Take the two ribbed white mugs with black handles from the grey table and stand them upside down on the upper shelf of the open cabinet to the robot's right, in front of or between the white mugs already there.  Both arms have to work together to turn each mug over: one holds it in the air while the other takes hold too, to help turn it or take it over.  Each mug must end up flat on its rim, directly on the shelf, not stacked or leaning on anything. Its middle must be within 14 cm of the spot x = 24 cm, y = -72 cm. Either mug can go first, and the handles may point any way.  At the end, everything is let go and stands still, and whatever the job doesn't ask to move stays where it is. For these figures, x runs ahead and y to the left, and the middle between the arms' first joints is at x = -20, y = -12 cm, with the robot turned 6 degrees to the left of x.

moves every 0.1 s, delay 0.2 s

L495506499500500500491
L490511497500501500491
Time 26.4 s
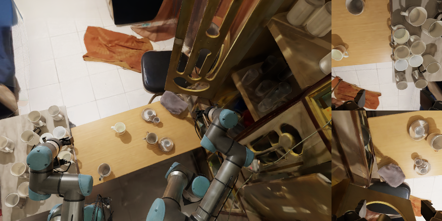C566 R587773369490587548403502476088 L408776321486588545404499472088

L479522495498504501482
L470531493497508501482
L461541491494516502481
L455548489491524503483
L451553487489531504481
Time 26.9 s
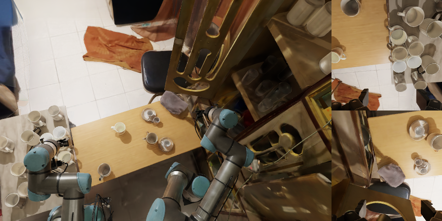C566 R587773369490587548403502476088 L403782319488589544403498476071

L448556486487536505483
L447557486486538506481
L446557486486540506482
L446557485486541506481
L446557485485541505483
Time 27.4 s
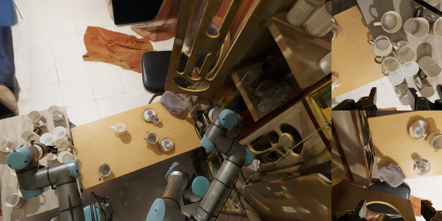C566 R587773369490587548403502476088 L388798315496594534401492511052

L446557486485541505484
L447558485485541505486
L449560486485541505493
L450561486485541506495
L454564487485540506500
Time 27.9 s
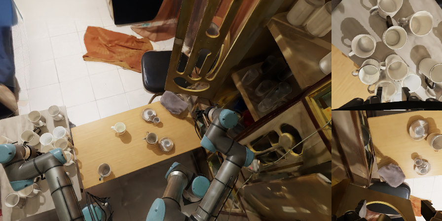C566 R587773369490587548403502476088 L372815311502598519416492553031

L456566488486539506500
L463566490488533505500
L470566491490527504500
L479558494493519502500
L486549496495512501500
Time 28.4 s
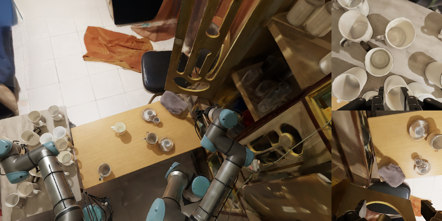C566 R587773369490587548403502476088 L359834308501600504443497582030

L492534497497507501500
L496522498498503500500
L498512499
L499506499
L499503500
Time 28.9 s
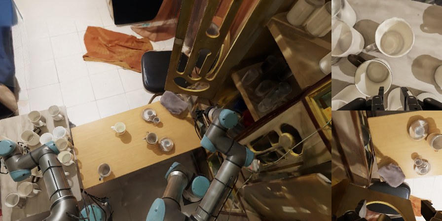C566 R587773369490587548403502476088 L356846307500600500451500587030

hold
hold
hold
hold
hold
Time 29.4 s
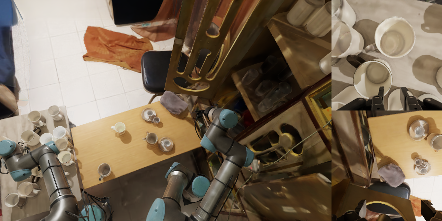C566 R587773369490587548403502476088 L355847307500600500452501587030

hold
L498503499501501500500
L496508498501502500500
L494515496501504500500
L493521495500506500500
L494526495500505500500
L495530496500504500500
L497530497
L498529498
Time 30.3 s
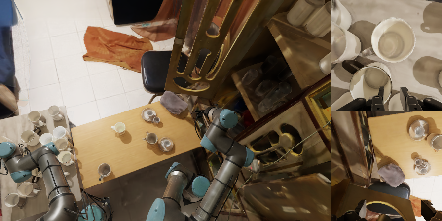C566 R587773369490587548403502476088 L353853306500600500456500590030

L500525499
L500521499
L501514499500500500470
L501508499500500500470
L501504499500500500470
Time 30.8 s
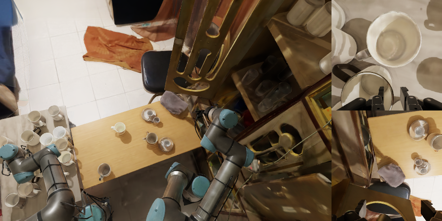C566 R587773369490587548403502476088 L353860305500600500456500590030

L500502499
L500501499500500500483
L500501499499500500493
L501501499499500500493
R498499500500498499500 L501494499499500500493
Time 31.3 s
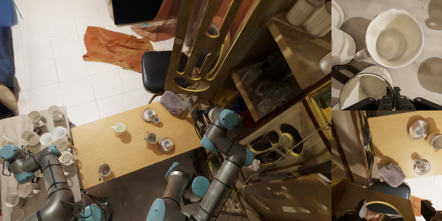C566 R587773369490587548403502476088 L353860305500600500456500590007

R497497501499497499500 L501487499
R494495502499494498493 L501472500
R491493502498491497493 L500458502
R488491503498488496489 L499440502
R485490503497485494489 L500427502
R482488504497482493492 L502412504
R479486505496479492493 L505400506501499500493
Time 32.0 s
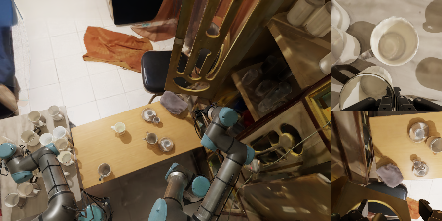C566 R584771369489588546405504468081 L353850305500600499456501590007

R477485505496477492493 L512395513504495502493
R475485505496476492493 L519392520506490503493
R474485505496475491492 L530399531511482504493
R473485505496475491492 L539406541515476505493
R473485505496474491491 L545423547519470504493
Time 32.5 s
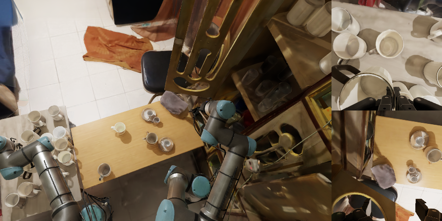C566 R577767371486591539417511445070 L357818310498600503450496586007

R472485505496474491493 L549437551522467503493
R472486505496474491492 L551452554524465500493
R471486505496474491493 L552463555526465497493
R471487504496474492492 L554473555527465493493
R470488504496474492493 L556479555527466489493
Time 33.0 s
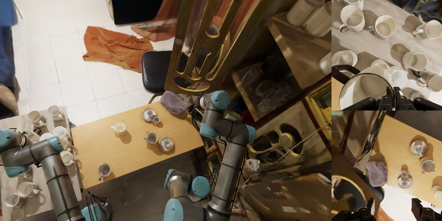C566 R569762372485594531436515424061 L371800325491597523424478562007

R470488503497474492492 L559483553527467485493
R470489503497474492492 L562486551528468482493
R469489503497474492492 L565487546527469478493
R469489502497474492493 L568488542527470476493
R468490502497474492492 L570488537526472472493
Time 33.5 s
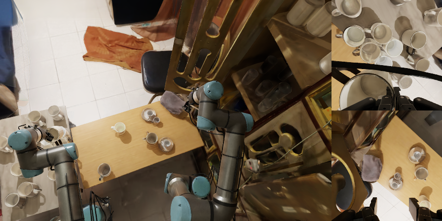C566 R560759373486596524460517410052 L388796341492588547406478525007

R468490501497474492493 L572488533525473469493
R467491501497474492492 L574489528524475465493
R467491500497474492493 L576489525522477462493
R466492500497474492495 L577489521520479459493
R466492499498473492495 L578489518519481457493
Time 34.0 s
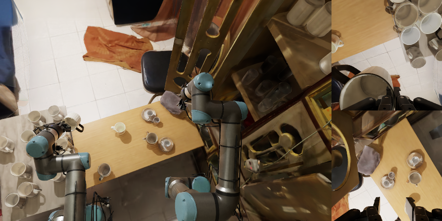C566 R550756374488598517487516402043 L409793351502574567400508495007

R465493498498473492500 L579489515516483454493
R465493497498473492500 L580489513515485452493
R465493497498473492500 L580489510512487450493
R464494496497474493500 L580489508510489448493
R464494495497474493500 L580490505506492446493
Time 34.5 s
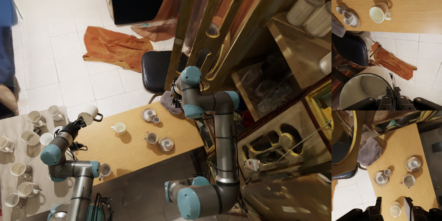C566 R541754373492599513513514402040 L430790356518558580415549483007

R464495495497474493500 L580490503504495445493
R463495494497474493500 L581490501501497444493
R463496493498473493500 L581490500499500443493
R463496492498474493500 L581490498496502443493
R463497491498474493500 L581490497493505442493
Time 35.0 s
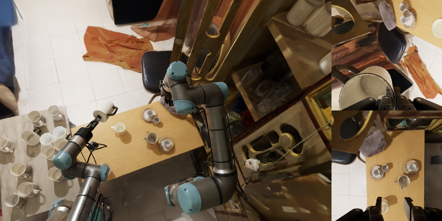C566 R529752371497600508543509410040 L457788359541534585461590482007

R466497491498476493500 L586490495490508442493
R468498491498477493500 L591490494488510442493
R472498492498480494500 L594491492487511448493
R475499492498482495500 L596491490487512454493
R479499494499486496500 L589492490490510466493
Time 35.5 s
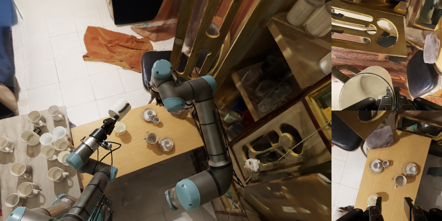C566 R519752369502600506564503423040 L483785358560512579516595474007

R483499494499488497500 L582492490492508475493
R488499496499492498500 L567493492495506484493
R493500498499495499500 L555494493497504490493
R496500499500497499500 L537495495498502494493
R498500499 L523496497499501497493
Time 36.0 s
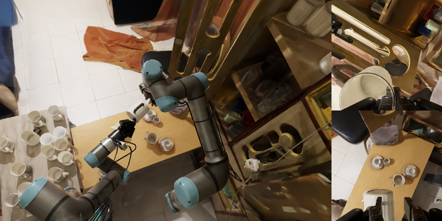C566 R514751367504600505572500431040 L504784356568502574536586464007

L513497498
L507497499
L504497500
L502498500
L501498500
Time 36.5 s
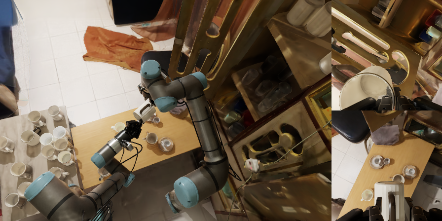C566 R514751367505600505573500432040 L510783355568501573538585463007

L500498500
hold
hold
hold
hold
hold
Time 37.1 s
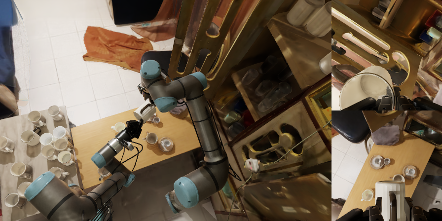C566 R514752367505600505573500432040 L510782355568500573538585463007

hold
R500509499500500501500
R500517498
R500526498502500503500
R500532498502500504500
R501532499503500504487
R501529500502500503487
R501521500502500502461
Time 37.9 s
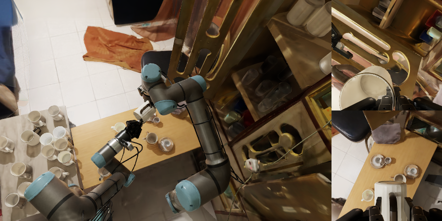C566 R514758367503600506573502432040 L510782355568500573538585463007

R500514501501500501461
R500508500501500501471
R500504500500500500474
R500501500500500500486
R500501500500500500488
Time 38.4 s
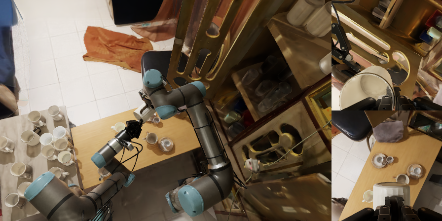C566 R514763367501600508573505432013 L510783355568501573538585463007

R500500500500500500488
R500500500500500500488 L500499500500500499523
L500499500500500499523
L500499499500500499523
L500499499500500500523
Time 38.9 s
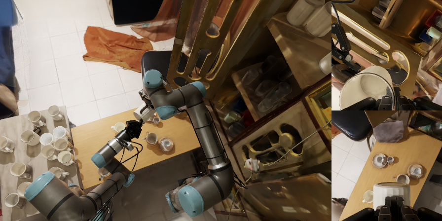C566 R514763367501600508573505432013 L510783355568500573539585463012

L495501494500500500513
L490501489
R504494500 L479501478
R507488499 L470501469
R512479499 L452502470500499502500
